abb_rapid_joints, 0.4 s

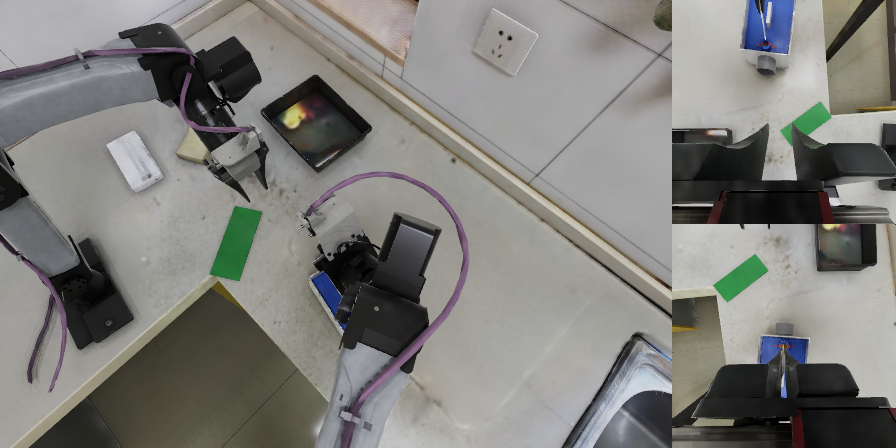R joints 30 121 111 -49 -38 -50, 394 17 157, 4 74 -67, 100 0 7, 2. L joints 0 106 94 -74 47 85, 356 207 166, 4 -74 -67, -100 -5 0, 35. Camera 284 -114 725, 24 30 -92, 79 -61 0
T_ROB_R: MoveAbsJ [30.0,120.8,111.1,-48.7,-38.2,-50.5], vmax, fine, tool0;
T_ROB_R: g_MoveTo 1.8;
T_ROB_L: MoveAbsJ [-0.3,106.1,94.1,-74.3,47.3,85.3], vmax, fine, tool0;
T_ROB_L: g_MoveTo 34.6;

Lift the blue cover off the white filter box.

T_ROB_R: MoveAbsJ [29.8,108.1,92.1,-32.3,-27.8,-30.9], vmax, fine, tool0;
T_ROB_R: g_MoveTo 0.0;
T_ROB_L: g_MoveTo 34.8;
